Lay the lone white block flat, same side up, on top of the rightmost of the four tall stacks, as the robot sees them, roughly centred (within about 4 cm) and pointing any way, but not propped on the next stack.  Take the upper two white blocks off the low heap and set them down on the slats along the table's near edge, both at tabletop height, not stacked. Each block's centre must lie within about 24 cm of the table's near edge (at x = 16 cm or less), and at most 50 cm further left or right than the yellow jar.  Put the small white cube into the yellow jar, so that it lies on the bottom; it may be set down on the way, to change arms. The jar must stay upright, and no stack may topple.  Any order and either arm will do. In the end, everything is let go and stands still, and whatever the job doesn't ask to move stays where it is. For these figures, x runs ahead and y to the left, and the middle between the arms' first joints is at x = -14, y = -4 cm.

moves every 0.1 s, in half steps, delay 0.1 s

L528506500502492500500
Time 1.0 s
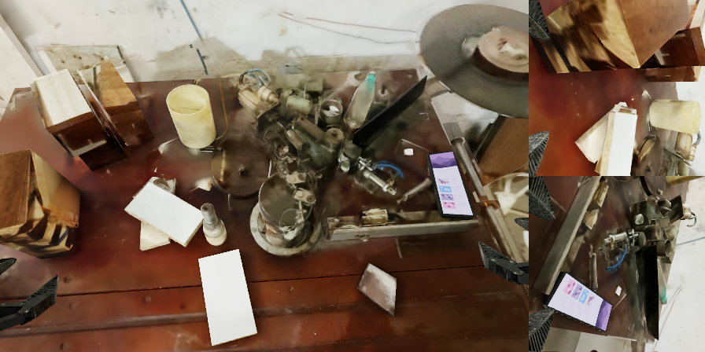C560 R608657314463558573588496548094e586651206 L392662297527560575594500467095e420646183

L559510500502486500500
L603516498502480498500
L621518499504472499500
L640520497505472497500
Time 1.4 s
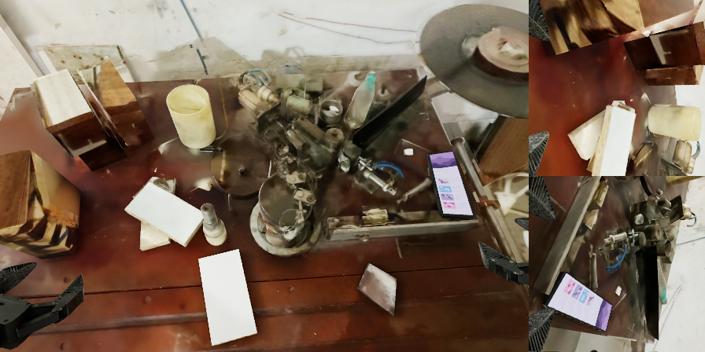C560 R608657314463558573588496548094e586651206 L404665297515559579598501481095e431649179

L642520496505474497500e598486437
L645522492500476498500e552470429
L644528482496476499500
L652528479492480501500
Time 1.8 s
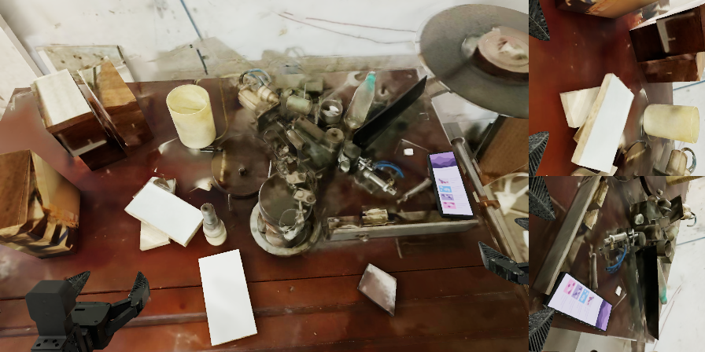C560 R608657314463558573588496548094e586651206 L427668297496557582600503503095e449648170

L655528477488482500500
L654524479486486500500
L644522480486486502500
L632520482484490502500
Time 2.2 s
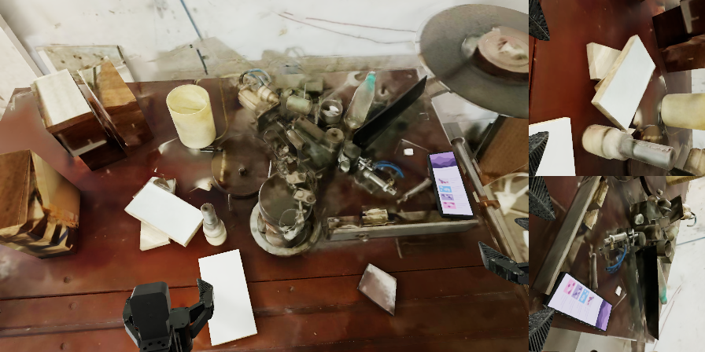C560 R608657314463558573588496548094e586651206 L454674292481564575598507519095e455647169

L620518482481492503500
L584512490487494506500
L561508494491496505500
L535504499
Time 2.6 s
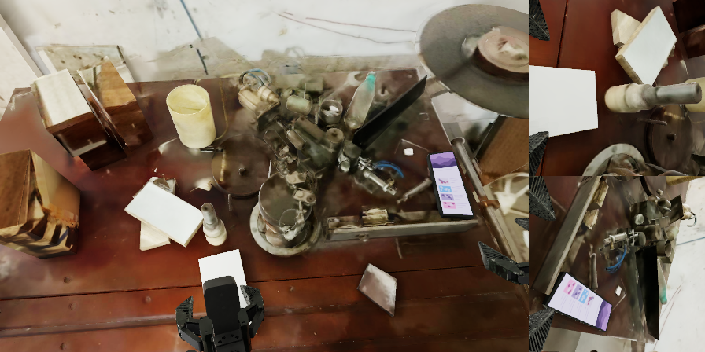C560 R608657314463558573588496548094e586651206 L473677288474571566596512524095e457651178

L512500504
hold
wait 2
L504520499
L506540497
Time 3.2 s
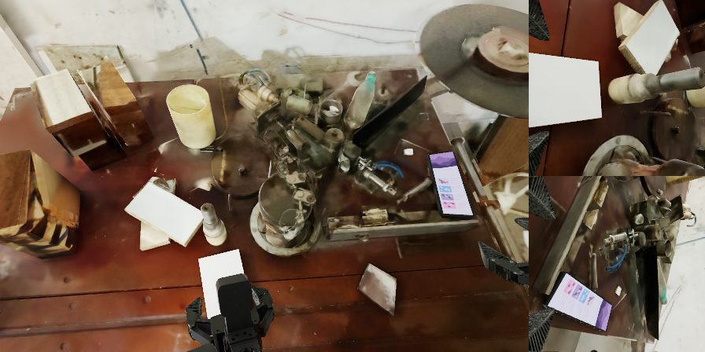C560 R608657314463558573588496548094e586651206 L476678288474571565596512525095e456652181

L503546494
L501540494
L495526495e464500499
L489518494e464500501
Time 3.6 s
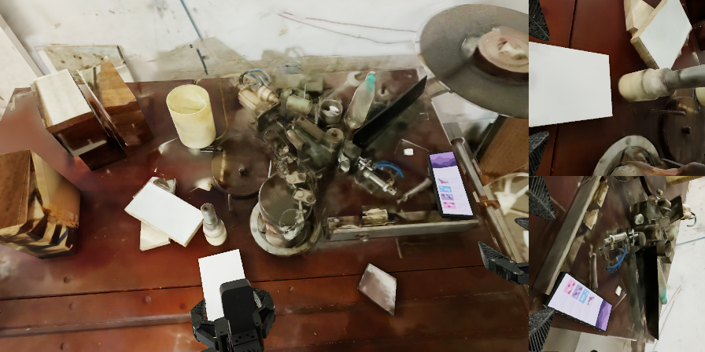C560 R608657314463558573588496548094e586651206 L477686288474571565596512525095e451652179

L490514501
L496518499
L502516500504500486500
L508512499508500473500
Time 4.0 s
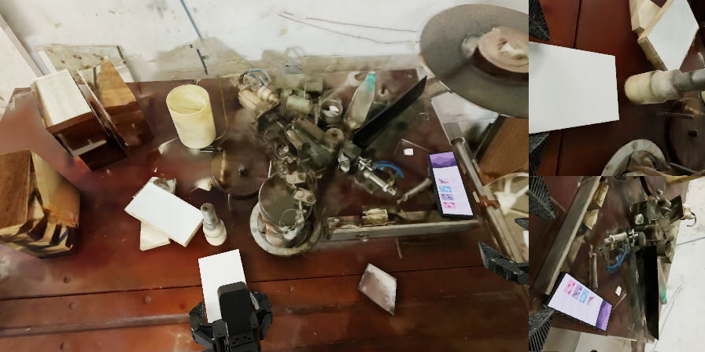C560 R608657314463558573588496548094e586651206 L476689288476571566596510524095e446652179

L499508496504498482460e455490490
L495506495499500496460e465498507
L498502502500502502460
L498500502500500502460
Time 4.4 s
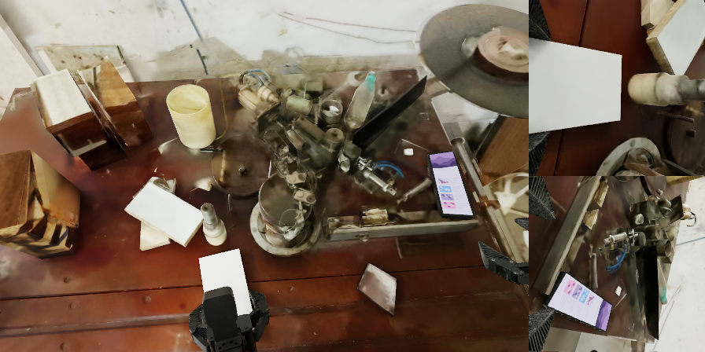C560 R608657314463558573588496548094e586651206 L477690287483572567597499525092e439650177

L498502500500500500460
hold
hold
L478486495
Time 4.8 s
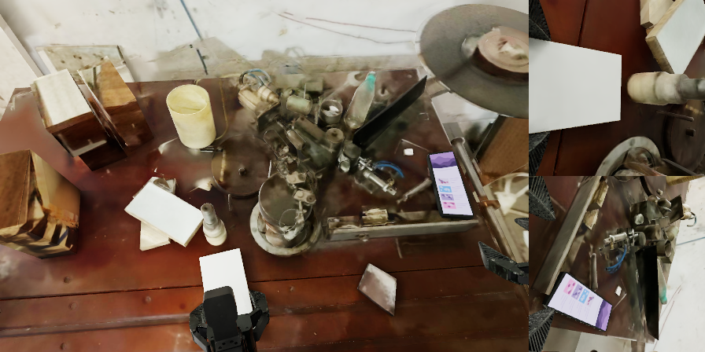C560 R608657314463558573588496548094e586651206 L477690288483572568597499525092e438650177

L461472490
L417476484502502502490
L388488480502504500490
L382496477502502502490
